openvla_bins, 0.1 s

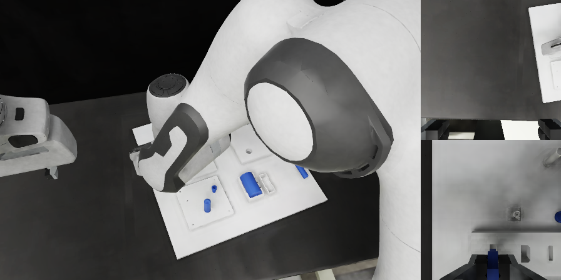R -77 64 877, 0 58 81, 93 -31 22, 8. L -299 61 567, 2 59 81, 97 -19 12, 78. Camera 796, 0 -58 -81

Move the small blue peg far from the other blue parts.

128 129 129 128 128 128 0 128 128 128 128 128 128 255
